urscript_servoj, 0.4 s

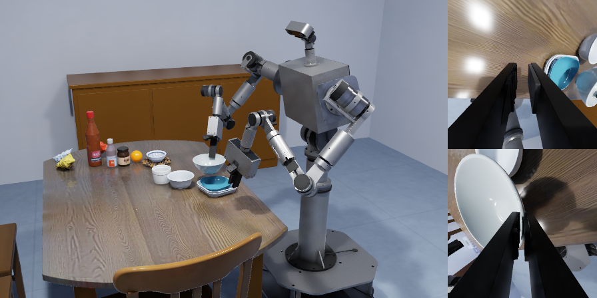R joints 137 -79 -90 -111 40 113 77, 339 -161 121, 24 38 -89, -44 -78 -45, 5. L joints 35 83 -60 -109 -41 107 -95, 357 155 123, 12 -32 -94, 32 -88 34, 14. Camera 949 1680 858, -32 -88 -34, -94 34 0
servoj([2.3904, -1.3735, -1.5667, -1.9451, 0.6960, 1.9650, 1.3405]) # right
rq_move(236) # right
servoj([0.6157, 1.4546, -1.0438, -1.9066, -0.7150, 1.8644, -1.6600]) # left
rq_move(204) # left

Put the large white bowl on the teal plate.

servoj([2.4532, -1.4995, -1.6760, -1.9113, 0.5753, 1.9544, 1.4049]) # right
rq_move(255) # right
rq_move(201) # left
